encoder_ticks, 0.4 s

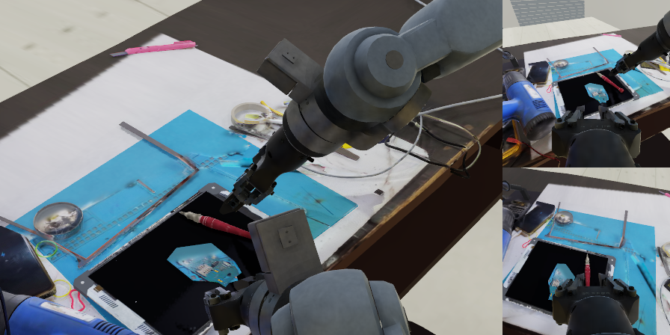R joints -5 59 -53 99 106 -21 66, 537 -31 57, 55 9 -83, 16 -99 1, 29. L joints 53 -31 15 -123 -59 27 -24, 437 117 91, 66 -38 -64, -50 -87 0, 30. Camera 79 577 757, 44 -63 -65, -82 -57 0
1991,2724,1442,3172,3253,1808,2794,29,2646,1698,2220,653,1372,2354,1771,30

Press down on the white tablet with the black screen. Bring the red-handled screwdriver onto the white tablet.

2008,2683,1469,3301,3306,1808,2882,30,2646,1698,2220,653,1372,2354,1771,30
